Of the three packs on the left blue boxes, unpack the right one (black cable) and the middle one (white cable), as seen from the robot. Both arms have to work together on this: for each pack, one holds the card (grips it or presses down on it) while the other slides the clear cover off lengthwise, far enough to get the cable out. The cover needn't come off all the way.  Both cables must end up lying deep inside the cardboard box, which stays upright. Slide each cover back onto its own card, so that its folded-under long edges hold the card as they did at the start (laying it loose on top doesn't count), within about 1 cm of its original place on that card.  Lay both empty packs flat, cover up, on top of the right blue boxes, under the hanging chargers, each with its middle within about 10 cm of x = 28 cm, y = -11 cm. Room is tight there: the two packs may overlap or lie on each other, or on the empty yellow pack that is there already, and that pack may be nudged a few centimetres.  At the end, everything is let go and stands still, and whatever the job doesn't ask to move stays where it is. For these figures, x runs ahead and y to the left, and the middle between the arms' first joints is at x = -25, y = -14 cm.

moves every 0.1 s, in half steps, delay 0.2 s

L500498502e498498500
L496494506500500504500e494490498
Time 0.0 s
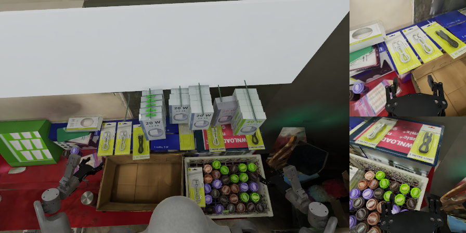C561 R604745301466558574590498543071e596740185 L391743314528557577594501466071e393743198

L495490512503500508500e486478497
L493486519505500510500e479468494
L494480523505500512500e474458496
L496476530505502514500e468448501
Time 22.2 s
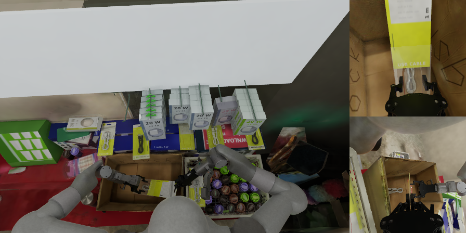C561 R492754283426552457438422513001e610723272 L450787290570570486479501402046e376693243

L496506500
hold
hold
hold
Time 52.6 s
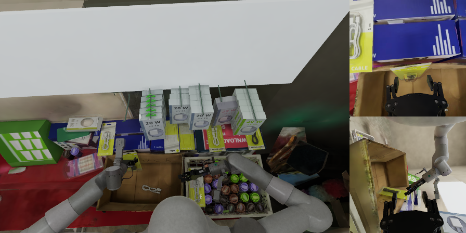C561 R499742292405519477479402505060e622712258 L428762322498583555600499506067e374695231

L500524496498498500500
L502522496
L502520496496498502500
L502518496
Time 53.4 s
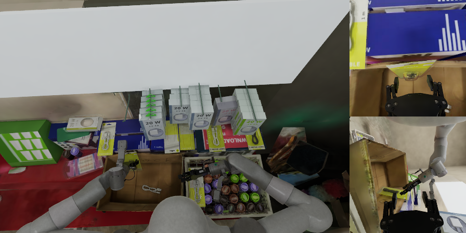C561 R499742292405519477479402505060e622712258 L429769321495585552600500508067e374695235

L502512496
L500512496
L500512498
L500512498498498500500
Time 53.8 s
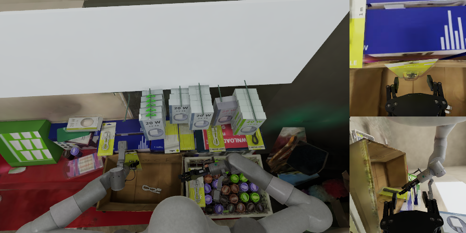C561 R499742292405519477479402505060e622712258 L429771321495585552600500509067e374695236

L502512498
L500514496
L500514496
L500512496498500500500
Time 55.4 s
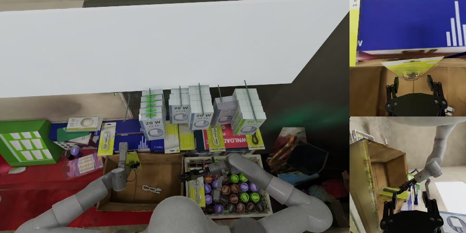C561 R499742292405519477479402505060e622712258 L429776320494586551599501510067e375695238

L500516498
L500514500
L500512500
L500510500e503488508
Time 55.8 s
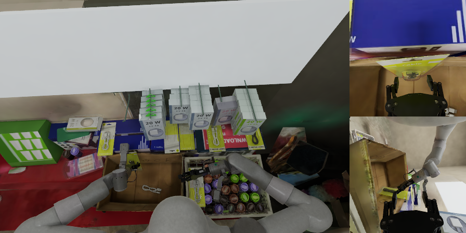C561 R499742292405519477479402505060e622712258 L429779320494586550599501510067e375695239

L498510500e503488508
L498506502
L498506502
L500508502
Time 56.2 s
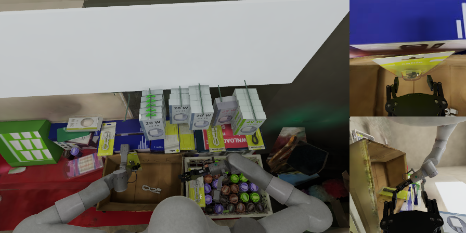C561 R499742292405519477479402505060e622712258 L429781319494586550599501510067e375694240

L500510500
L500510500
L500510500
L500508500
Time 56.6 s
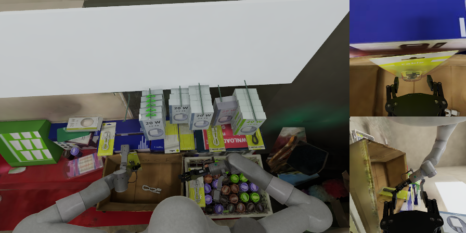C561 R499742292405519477479402505060e622712258 L429783320494586550599501510067e375694241

L500508500498500498500
L498510500
L498510500
L500506500e503490510
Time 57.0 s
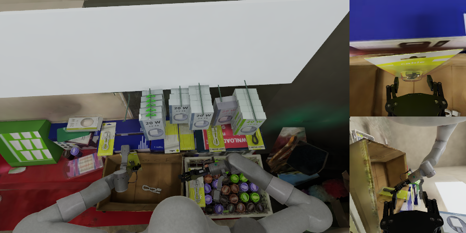C561 R499742292405519477479402505060e622712258 L429785319495587550599500510067e376694242

Le503490510
L498496504
hold
hold
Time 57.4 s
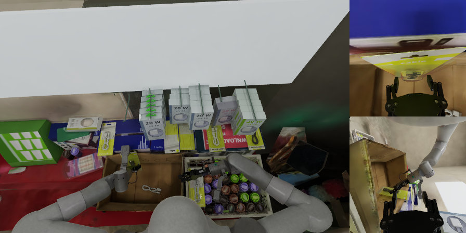C561 R499742292405519477479402505060e622712258 L429786319495587549599500510067e376693243

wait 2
L500500504500500500487
L498500506500500500487
L500500506500502500490
L500500506
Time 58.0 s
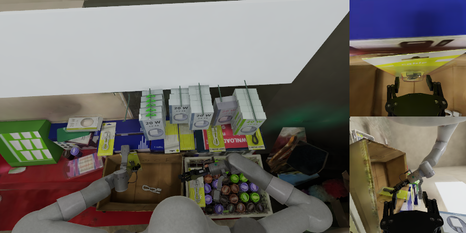C561 R499742292405519477479402505060e622712258 L428786320495587549599500510061e376693243

L500500506502504502500
L501500508
hold
hold
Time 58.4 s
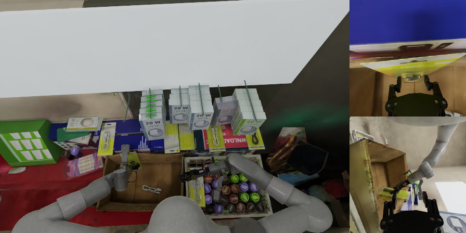C561 R499742292405519477479402505060e622712258 L428786321495587550600500509055e376693243

L500500500
hold
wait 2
R490498505506500500480 L500500500500500500484
R479498510512498499480 L500500500500500500484
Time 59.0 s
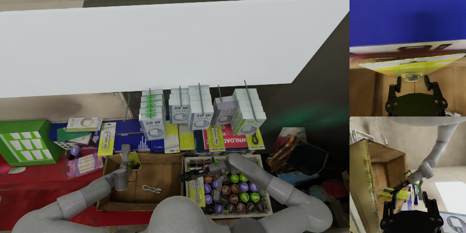C561 R499742292405519477479402505060e621713258 L428786321495586550600500508055e376693244

R473496512514498499486 L500500500500500500488
R473496514514498499500 L500500500500500500493
R473496514514498499500 L500500500500500500494
R473494512514498499500 L500500500500500500494
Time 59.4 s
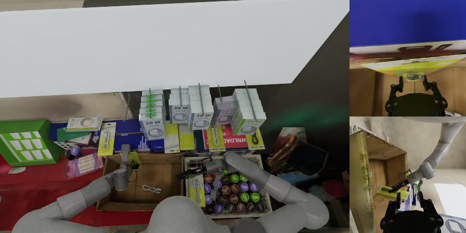C561 R495742293405521478479402497041e620714261 L428786321495586550600501508045e376693244

R473496512514498499500 L500500500500500500504
R473496514514498499500
R473496514514498499500
R473496514514498499500
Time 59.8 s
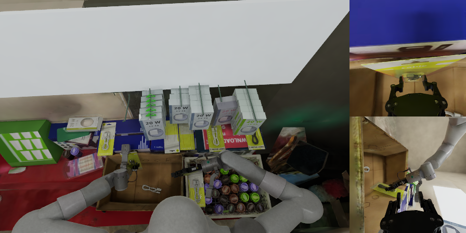C561 R490742295405524478478403489041e618715265 L428786321495586550600501508045e376693244

R471496514514500497500
R477496512512500497500
R477494510514498499500
R475496512516498499500
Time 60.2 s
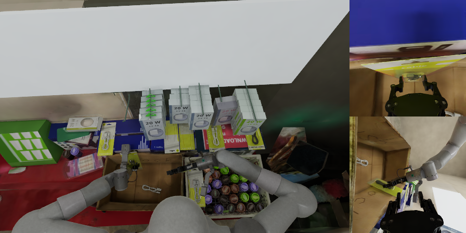C561 R484741298406528480476405479041e614716270 L428786321495586550600501508045e376693244

R471496512516498499500 L500500498502502500500
R471496512514498499500
R471496514514498499500 L500500498
R481496512512498499500
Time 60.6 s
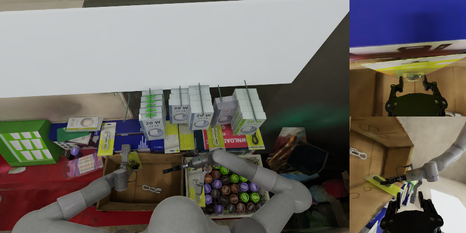C561 R479741300407531482475408469041e611717274 L428786321496586551600501508045e376693243

R481496510512498499500 L502498500502506500500
R477498514514498499500 L502498498504508500500
R471498514516498499500 L500498498506506500500
R471498514516498499500 L500498498504506502500
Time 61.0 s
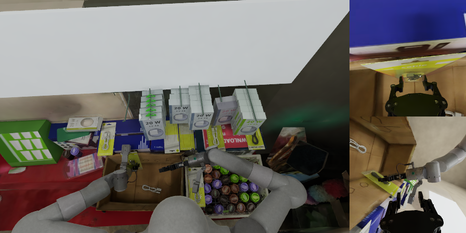C561 R475741303407534484475412460041e608718278 L428786321497586551600500505045e376693242

R473496512516498499500 L500498498504508502500
R473498514516498499500 L502498500506510500500
R471498514516498499500 L502500498506510500500
R471498514518498499500 L500500498506510500500
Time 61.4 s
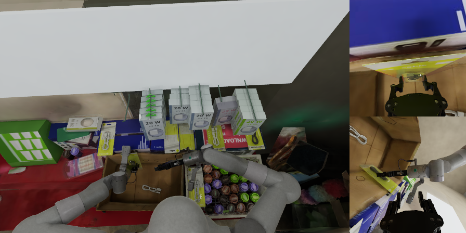C561 R470741305408536486474416451041e604718281 L428785321498584554600501501045e375694240

R471500512518498497500 L500500496506510500500
R477500510514498497500 L500500496506508500500
R477500510514498499500 L500500498506508500500
R475504512516498499500 L500500498506510500500
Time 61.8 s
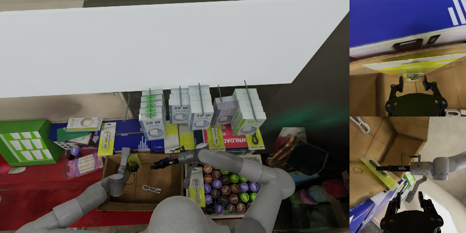C561 R464741308409540489474424440041e599719286 L429785321503581558600501494045e374696235

R473504510518498499500 L500500496506512500500
R471504510518498499500 L500500496508512499500
R479502508512498497500 L500500498506508500500
R481504510514498497500 L500502496504506500500
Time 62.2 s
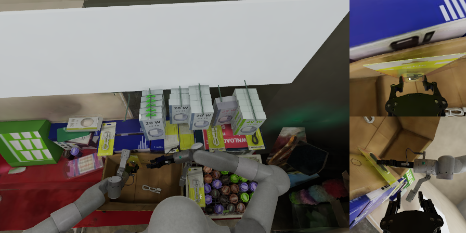C561 R459742310409542493474432431041e595719288 L429785321508578561599501487045e373698230

R477506512518498497500 L500502496504510500500
R473506510518498499500 L498504494506510500500
R473506512518498499500 L496502496506508500500
R475508512520496496500 L498504496504508500500
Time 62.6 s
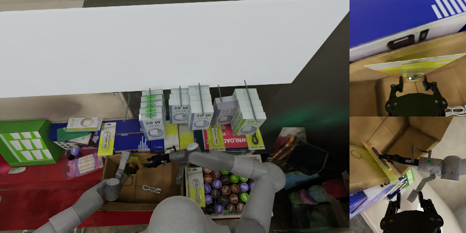C561 R455743312410544497473441424041e590718291 L429785320512576564598501481045e373700226

R475510510522496496500 L496504498504506500500
R473510510522496498500 L496504496502506500500
R477508508516498499500 L498502496502506500500
R481508508516498497500
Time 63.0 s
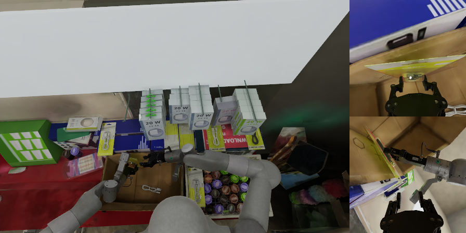C561 R450744315411546501474452416041e586718293 L429785320515574566597501476045e373701222

R481510508518498497500
R481510508518498499500
R485510507516498499500
R488508505512498497500
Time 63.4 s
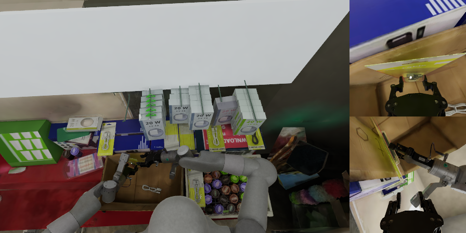C561 R445746317412547507475465410041e582718295 L428785320517573566597501474045e373702220

R488508505512498497500
R489510507512498499500
R490510505512498499500
R492510503510500497500
